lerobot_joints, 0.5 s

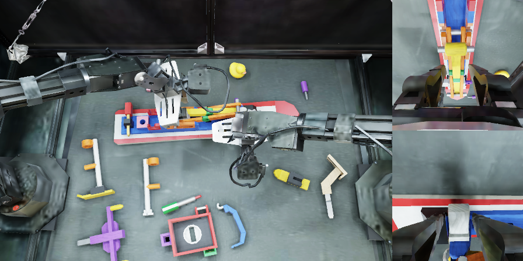R joints -16 15 16 -16 53 -100, 166 -81 51, 26 2 -97, -6 100 1, 34. L joints 31 10 15 -13 43 34, 205 60 106, 5 -40 -91, 100 7 2, 35. Camera -127 -7 849, 35 5 -94, 3 -100 -4
{"right_j1.pos": -16.4, "right_j2.pos": 15.5, "right_j3.pos": 15.6, "right_j4.pos": -16.3, "right_j5.pos": 53.5, "right_j6.pos": -99.7, "right_grip.pos": 56, "left_j1.pos": 30.6, "left_j2.pos": 9.7, "left_j3.pos": 15.4, "left_j4.pos": -12.9, "left_j5.pos": 43.3, "left_j6.pos": 33.7, "left_grip.pos": 58}

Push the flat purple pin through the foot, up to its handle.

{"right_j1.pos": -16.4, "right_j2.pos": 15.5, "right_j3.pos": 15.6, "right_j4.pos": -16.3, "right_j5.pos": 53.5, "right_j6.pos": -99.7, "right_grip.pos": 54, "left_j1.pos": 30.1, "left_j2.pos": 12.2, "left_j3.pos": 14.8, "left_j4.pos": -13.2, "left_j5.pos": 40.9, "left_j6.pos": 34.2, "left_grip.pos": 58}
